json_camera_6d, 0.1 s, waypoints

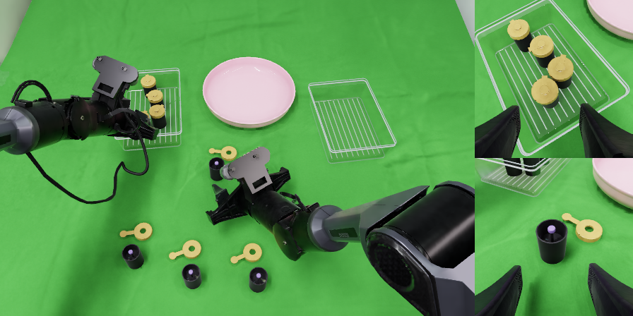R -13 43 771, -48 -29 83, 83 -46 32, 56. L -202 -81 780, 18 -13 98, 92 38 -12, 49. Camera 688, 0 -57 -82
{"right": {"position": [-0.013, 0.043, 0.771], "rotation": [-0.286, -0.840, -0.461, 0.830, -0.457, 0.319], "gripper": 0.056}, "left": {"position": [-0.202, -0.081, 0.780], "rotation": [0.360, -0.915, -0.182, 0.916, 0.383, -0.116], "gripper": 0.049}}

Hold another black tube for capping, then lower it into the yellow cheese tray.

{"right": {"position": [-0.014, 0.037, 0.770], "rotation": [-0.277, -0.836, -0.473, 0.831, -0.456, 0.319], "gripper": 0.056}, "left": {"position": [-0.148, -0.069, 0.794], "rotation": [0.626, -0.770, -0.122, 0.694, 0.621, -0.364], "gripper": 0.050}}
